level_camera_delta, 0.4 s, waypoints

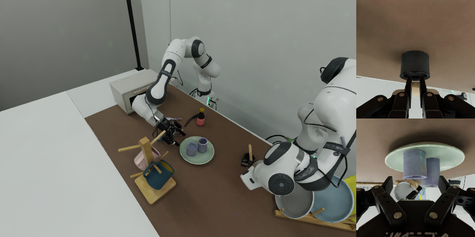R 24 703 604, 75 56 -35, 43 -2 90, 81. L 376 713 462, 19 71 68, -96 0 27, 14. Camera 787, 0 66 75, 100 0 0

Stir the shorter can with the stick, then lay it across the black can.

R500500500500500500501 L502523500501500501487
